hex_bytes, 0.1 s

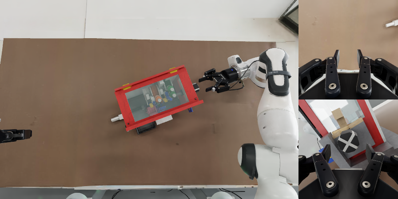R 280 777 185, -94 -1 -34, -29 52 80, 66. L -399 545 -35, 0 100 0, 100 0 7, 40. Camera 890, 2 99 14, 100 -2 0

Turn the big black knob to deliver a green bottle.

7FE7FD8248008008004047FA7FF7FB8008008008BD
